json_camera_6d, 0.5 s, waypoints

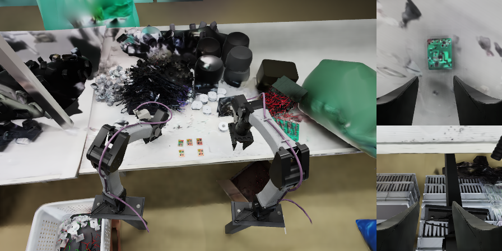R 228 97 948, -3 52 85, 100 -5 7, 43. L -205 56 1105, -38 -2 92, 82 -47 33, 46. Camera 1003, 2 -53 -85
{"right": {"position": [0.228, 0.097, 0.948], "rotation": [-0.081, -0.853, 0.516, 0.996, -0.054, 0.067], "gripper": 0.043}, "left": {"position": [-0.205, 0.056, 1.105], "rotation": [-0.430, -0.881, -0.196, 0.817, -0.472, 0.332], "gripper": 0.046}}

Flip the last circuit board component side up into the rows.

{"right": {"position": [0.228, 0.097, 0.948], "rotation": [-0.082, -0.853, 0.515, 0.996, -0.055, 0.068], "gripper": 0.044}, "left": {"position": [-0.205, 0.042, 1.103], "rotation": [-0.448, -0.863, -0.232, 0.805, -0.502, 0.315], "gripper": 0.047}}
